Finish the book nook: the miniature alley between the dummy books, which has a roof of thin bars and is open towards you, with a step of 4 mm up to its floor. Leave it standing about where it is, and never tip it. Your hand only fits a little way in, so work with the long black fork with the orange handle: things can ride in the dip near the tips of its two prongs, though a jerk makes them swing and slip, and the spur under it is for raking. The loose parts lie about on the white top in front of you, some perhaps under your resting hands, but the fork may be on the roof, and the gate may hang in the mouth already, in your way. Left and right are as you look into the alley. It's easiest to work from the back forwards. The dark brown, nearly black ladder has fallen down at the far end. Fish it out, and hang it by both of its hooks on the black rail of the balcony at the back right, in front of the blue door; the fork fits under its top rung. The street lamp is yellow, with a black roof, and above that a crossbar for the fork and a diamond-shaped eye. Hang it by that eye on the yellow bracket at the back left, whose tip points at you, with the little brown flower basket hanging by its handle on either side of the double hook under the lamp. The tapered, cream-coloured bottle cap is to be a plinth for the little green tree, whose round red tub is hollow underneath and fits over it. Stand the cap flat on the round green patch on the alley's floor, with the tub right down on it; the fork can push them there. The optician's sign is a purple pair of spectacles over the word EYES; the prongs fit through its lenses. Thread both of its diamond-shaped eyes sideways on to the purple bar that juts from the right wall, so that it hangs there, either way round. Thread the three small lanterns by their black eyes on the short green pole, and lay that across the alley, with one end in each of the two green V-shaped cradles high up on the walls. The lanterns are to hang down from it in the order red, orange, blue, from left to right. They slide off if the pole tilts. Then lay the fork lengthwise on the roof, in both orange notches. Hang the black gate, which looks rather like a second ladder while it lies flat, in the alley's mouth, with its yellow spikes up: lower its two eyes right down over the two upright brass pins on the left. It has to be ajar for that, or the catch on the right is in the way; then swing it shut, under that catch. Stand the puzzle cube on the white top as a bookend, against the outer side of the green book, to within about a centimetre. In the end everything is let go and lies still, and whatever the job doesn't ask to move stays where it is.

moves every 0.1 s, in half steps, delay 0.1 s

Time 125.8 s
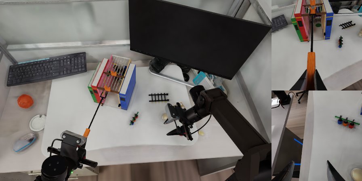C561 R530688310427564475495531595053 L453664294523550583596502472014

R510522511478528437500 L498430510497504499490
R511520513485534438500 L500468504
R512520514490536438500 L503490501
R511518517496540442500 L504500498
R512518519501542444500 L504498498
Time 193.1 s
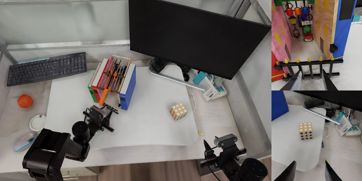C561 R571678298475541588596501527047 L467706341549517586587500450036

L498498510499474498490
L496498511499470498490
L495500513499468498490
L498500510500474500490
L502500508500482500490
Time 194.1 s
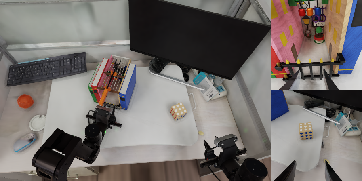C561 R571678298475541588596501527047 L469705344525516595597500474042

hold
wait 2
L497498490
L493498481
L489490465
L487482455
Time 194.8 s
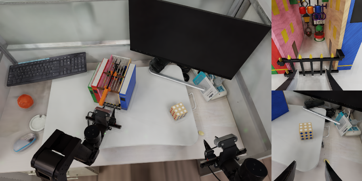C561 R571678298475541588596501527047 L467706340525517595597500474046

L488480457
L490482462
L496490478
L498494492
hold
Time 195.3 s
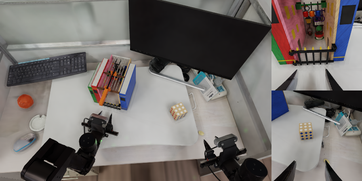C561 R571678298475541588596501527047 L466703333525516595597500474046

hold
L519500488498506501505
L536500478496512502505
L577506466492528506513
L605510459489538510510
L634512460487548511514
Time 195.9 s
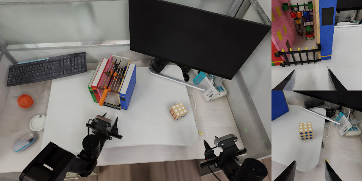C561 R571678298475541588596501527047 L478702328538519590592501461059

L646510466488552512509
L649510478488554512518
L650512484487554513514
L648514498487552513508
L648512505488550512500
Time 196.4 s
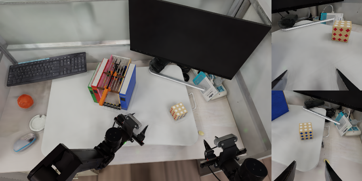C561 R571678298475541588596501527047 L513702325569529566569502427081

L634514514488546512500
L625514519490544512500
L590508520493530508500
L563500518496520502500
L531498509498510501500
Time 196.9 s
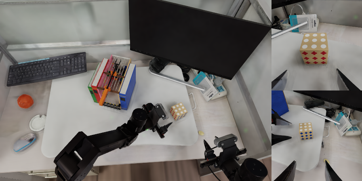C561 R571678298475541588596501527047 L538702332582535544547501412081

L513500500
L504502494
L504502494
L504502496
L503500496
L503500496
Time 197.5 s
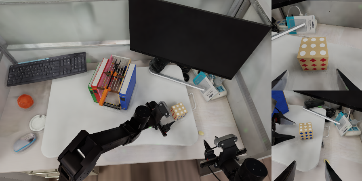C561 R571678298475541588596501527047 L539702332583536543546500411081

hold
hold
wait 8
L512506505
L522514509
L534524514
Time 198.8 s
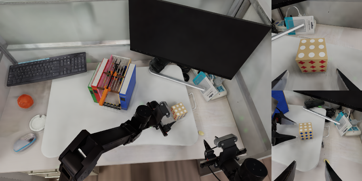C561 R571678298475541588596501527047 L542703332584536542545500410081

L538528519
L534524519
L529520517
L514512511
L503506505
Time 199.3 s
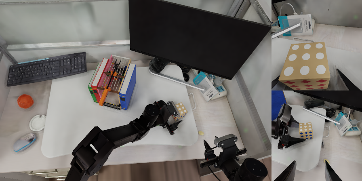C561 R571678298475541588596501527047 L549708335584536541544501410081

L498502505498498501463
L498500505498498501463
L497502504500498500476
L496502502500498500489
L497502504500498500489
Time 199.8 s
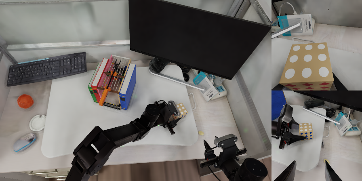C561 R571678298475541588596501527047 L550708336584536541544501410056

L497502504498498501489
L494484501
L493466499
L452462479500490500490
L417458463504484494490
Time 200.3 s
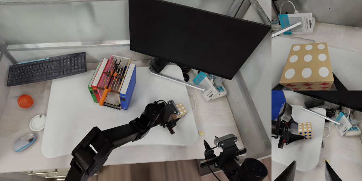C561 R571678298475541588596501527047 L546707334582539543547500411056

L388464457505478493490
L375468459507476492490
L365474466508474494490
L365478471506474495490
L363480480506472495490
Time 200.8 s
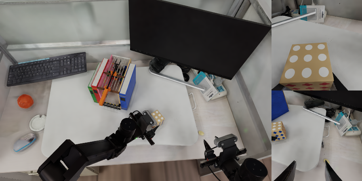C561 R571678298475541588596501527047 L518705323573539556561500421056

L361482486506472495490
L361486495505472497490
L362486501505474497490
L364488509505474497490
L365490515505476497490
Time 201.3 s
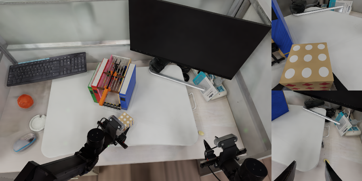C561 R571678298475541588596501527047 L480704321555538575581499441056

L368488527506476499490
L370488535504476500490
L374492547503476501490
L375496555503476501490
L382494572504476500490
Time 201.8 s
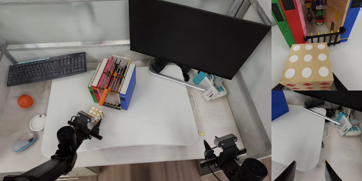C561 R571678298475541588596501527047 L446703331534538586593499464056

L388492580504476500490
L427492601504482500490
L465498613504488500490
L498504590
L511504564503500501490
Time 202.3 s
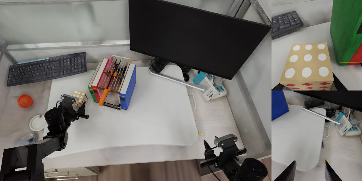C561 R571678298475541588596501527047 L430704352521537591598500478056

L513498531
L506496513
L502494504
L502494504
L502492504
L502492504
L502494504
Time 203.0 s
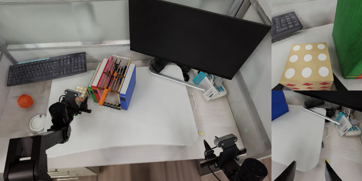C561 R571678298475541588596501527047 L432705357521537591597500478056

L501494502
L503496501
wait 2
L511500517
L520506532504502503490
L519516529
L511522517501500502490
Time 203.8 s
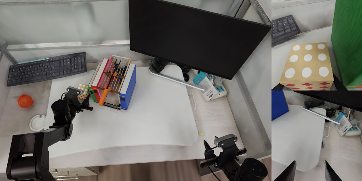C561 R571678298475541588596501527047 L435705361522535591597501476056

L502514508
L499504503
L496500502500500500515
L496500502498500501515
L498502501498500501511
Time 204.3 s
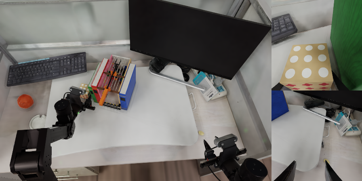C561 R571678298475541588596501527047 L435707363522535591597501476064

L498508496
L500508496
L498506496
L499504498
L500504487500510500500
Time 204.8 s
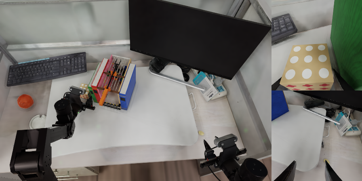C561 R571678298475541588596501527047 L435708363522536591597501475070

L501506475500522500500
L501502475501542502500
L502498481502558504500
L501500484502566504500
L504510480499568503500
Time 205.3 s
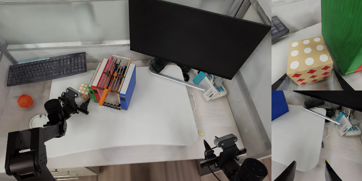C561 R571678298475541588596501527047 L433708359545536582587503451070

L505510484497560499500
L506506490497552499500
L513502494496528497500
L517500494495510494500
L521498497497502495500
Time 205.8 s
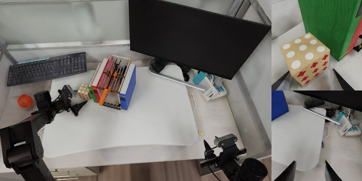C561 R571678298475541588596501527047 L433709358570537562565502424070

L522498496
L522498496
L521494497498498496500
L522494496499500498500
L522496496
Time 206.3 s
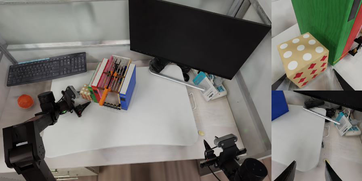C561 R571678298475541588596501527047 L437709357570536561565500424070

L516496497
L508496498
L493494499
L481494498
L467478483
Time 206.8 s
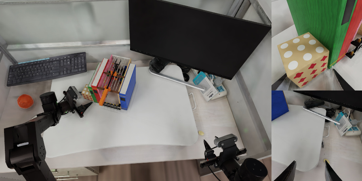C561 R571678298475541588596501527047 L437709357570537561566501425070

L462462468500504500500
L462450459502506499500
L463448456501506497500
L471458468
L480466481500502496500
